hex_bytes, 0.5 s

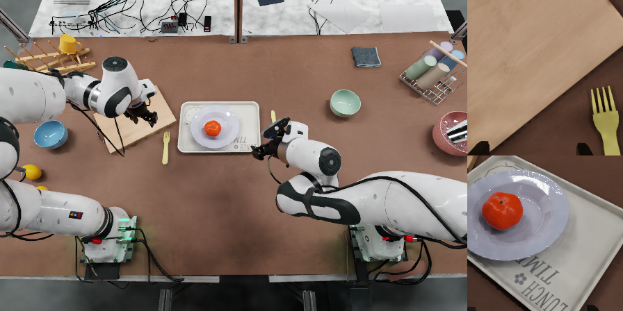R 93 845 378, -40 76 51, 79 0 62, 80. L -390 923 502, -9 100 -2, 98 9 -20, 65. Camera 1040, -1 93 36, 100 1 0

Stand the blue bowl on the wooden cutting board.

8008008008008008001B270E48383682A7F06F65C1
